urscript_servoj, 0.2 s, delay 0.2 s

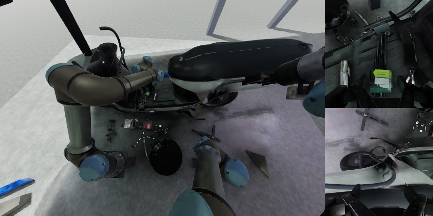R joints 46 -127 110 -96 -72 -41, 374 -409 790, 48 -1 -88, -1 100 -2, 88. L joints 63 -50 77 -99 -93 -6, 613 169 388, -31 12 -94, 35 94 0, 67. Camera 65 1 1120, 46 2 -89, 3 -100 -1
servoj([0.7980, -2.2115, 1.9216, -1.6711, -1.2481, -0.7093]) # right
rq_move(0) # right
servoj([1.0941, -0.8651, 1.3469, -1.7249, -1.6186, -0.1037]) # left
rq_move(61) # left

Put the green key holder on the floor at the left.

servoj([1.0943, -0.8421, 1.3480, -1.7389, -1.6190, -0.1025]) # left
rq_move(185) # left
